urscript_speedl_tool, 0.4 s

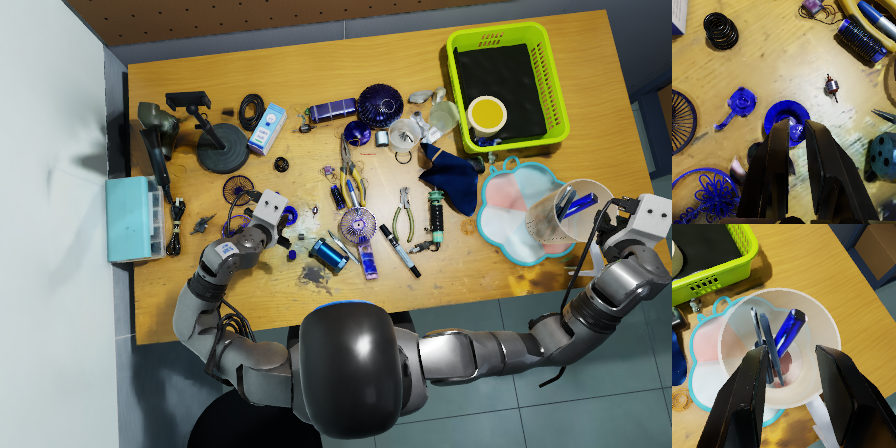R 490 703 128, 27 70 67, 95 -5 -32, 29. L -114 853 159, 31 79 53, 89 -3 -46, 9. Camera 941, 0 99 16, 100 0 0

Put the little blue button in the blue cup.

speedl(in_tool([0.000, 0.000, 0.000, 0.00, 0.00, 0.00]), a=5) # right
rq_move(162) # right
speedl(in_tool([-0.030, -0.002, 0.039, 0.01, 0.00, 0.02]), a=5) # left
rq_move(255) # left
